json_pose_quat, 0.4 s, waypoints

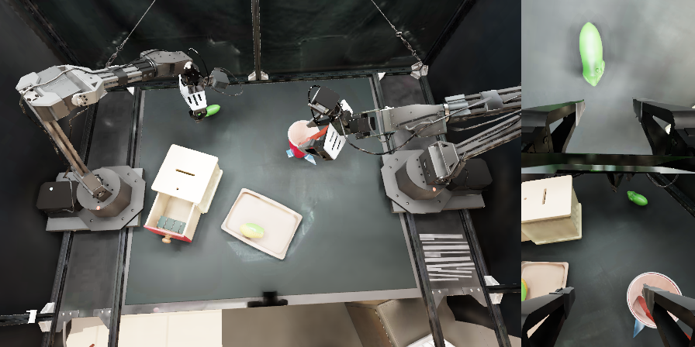R 69 -112 222, 26 66 -70, 89 -44 -8, 67. L 265 211 63, -5 3 -100, -94 -34 3, 55. Camera -305 9 926, 37 0 -93, -5 -100 -2
{"right": {"position": [0.069, -0.112, 0.222], "rotation": [0.236, -0.792, -0.472, -0.308], "gripper": 0.067}, "left": {"position": [0.265, 0.211, 0.063], "rotation": [0.001, 0.817, -0.576, -0.028], "gripper": 0.055}}

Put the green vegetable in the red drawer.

{"right": {"position": [0.069, -0.113, 0.221], "rotation": [0.235, -0.792, -0.472, -0.307]}, "left": {"position": [0.282, 0.206, 0.065], "rotation": [-0.003, 0.825, -0.565, -0.011], "gripper": 0.056}}
